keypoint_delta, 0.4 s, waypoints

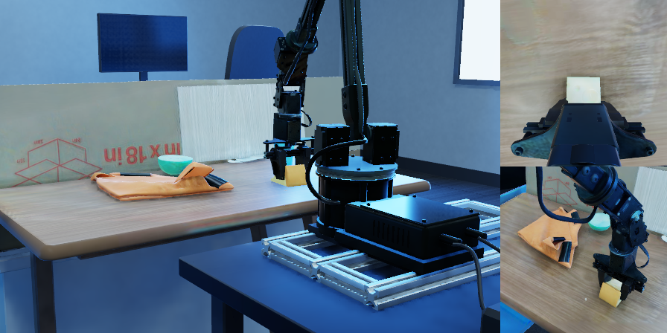R 68 196 1025, 0 100 2, 87 -1 48, 35. Camera 218, 0 18 98, 100 -1 0

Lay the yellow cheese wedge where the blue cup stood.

R501482502506501503496501497
